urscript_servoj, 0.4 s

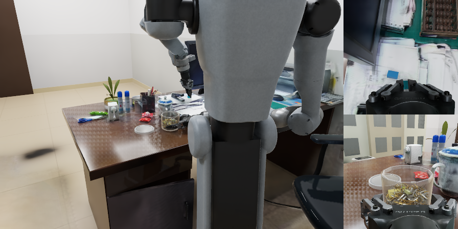R joints -62 79 -6 78 2 3 -37, 418 163 24, 34 91 -24, 94 -35 0, 90. L joints 160 85 -81 -36 -79 38 41, 681 -1 87, 14 -27 -95, -88 -47 0, 11. Camera -690 288 498, 93 -12 -36, -13 -99 0
servoj([-1.0779, 1.3755, -0.1088, 1.3656, 0.0429, 0.0573, -0.6495]) # right
rq_move(29) # right
servoj([2.7942, 1.4808, -1.4187, -0.6276, -1.3773, 0.6549, 0.7202]) # left
rq_move(228) # left

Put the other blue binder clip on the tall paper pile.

rq_move(131) # right
servoj([2.8042, 1.4944, -1.4092, -0.5989, -1.3816, 0.6458, 0.7277]) # left
rq_move(255) # left
